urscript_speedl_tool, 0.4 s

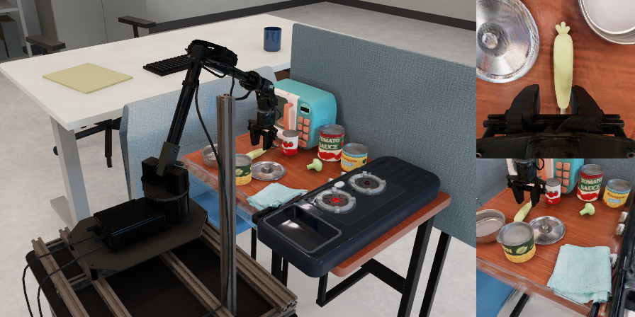R 62 593 1145, -5 100 -4, -73 0 69, 31. Camera 635, 0 49 87, 100 0 0

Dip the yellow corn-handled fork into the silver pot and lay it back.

speedl(in_tool([0.001, -0.095, -0.052, -0.01, 0.00, -0.01]), a=5)
rq_move(4)
